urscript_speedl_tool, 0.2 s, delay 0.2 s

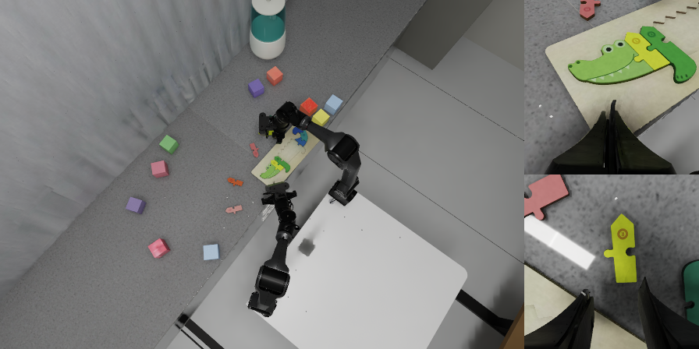R 56 1328 569, -20 98 5, 3 -5 100, 37. L 52 1348 327, -23 63 74, 97 5 25, 0. Camera 1365, 0 96 27, 100 0 0

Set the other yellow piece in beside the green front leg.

speedl(in_tool([0.007, 0.025, 0.006, 0.05, 0.03, -0.10]), a=5) # right
rq_move(156) # right
speedl(in_tool([0.000, 0.000, 0.000, 0.00, 0.00, 0.00]), a=5) # left
rq_move(255) # left
